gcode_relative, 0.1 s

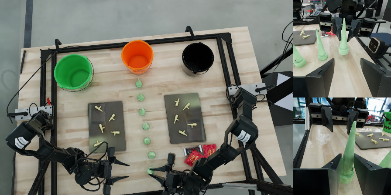R -270 -8 68, 29 94 -19, 95 -28 12, 17. L -253 98 79, -18 -95 -27, -98 18 0, 40. Camera -194 -6 1035, 25 -2 -97, -11 -99 -1

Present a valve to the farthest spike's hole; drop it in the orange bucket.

T1 G91 G1 X-0.3 Y0.1 Z-3.0 A0.0 B0.1 C-0.4 S0.0
T2 G91 G1 X-0.6 Y-2.3 Z-0.9 A0.1 B0.0 C0.4 S40.0
